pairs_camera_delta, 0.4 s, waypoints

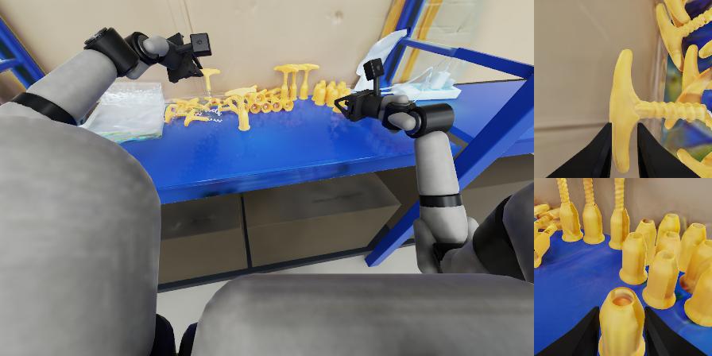R 229 -236 581, -52 -43 74, 85 -39 37, 30. L -203 -320 564, 37 -15 92, 15 98 10, 17. Base. Camera 287, 0 -71 -71

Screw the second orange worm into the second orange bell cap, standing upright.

R: position x=-23 y=+6 z=-4 rotation rx=-0.2 ry=-2.3 rz=-2.7 grip=-20 | L: position x=+11 y=-24 z=-38 rotation rx=+8.5 ry=-0.2 rz=+1.4 grip=-17 | base forward=+0 left=+0 turn_left=+0.1
